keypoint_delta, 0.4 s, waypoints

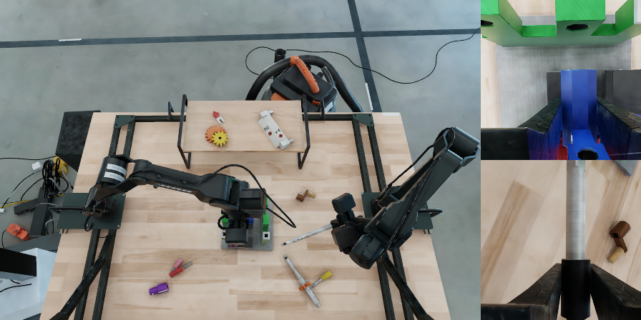R 271 943 226, -40 87 30, -34 -44 83, 20. L -9 953 246, 26 96 -6, -5 -5 -100, 24. Camera 1042, -2 90 43, 100 2 0

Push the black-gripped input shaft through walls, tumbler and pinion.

R489515477496475564517477543 L500500500501501512499499487
